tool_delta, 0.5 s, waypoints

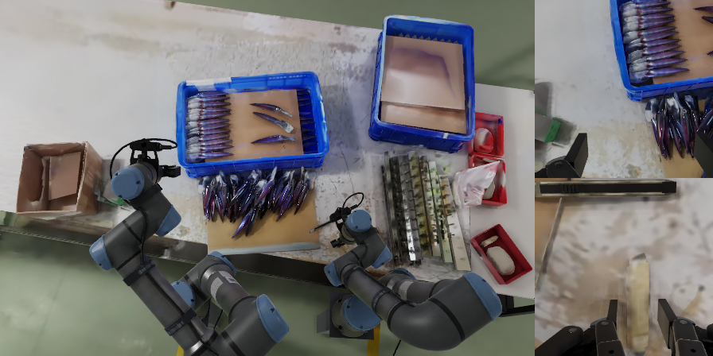R 303 1611 381, 0 100 0, 90 0 44, 36. L -336 1179 517, 0 86 52, 100 2 -4, 88. Camera 1629, 0 93 38, 100 0 0

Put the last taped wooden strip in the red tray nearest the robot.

R500501504500500500499
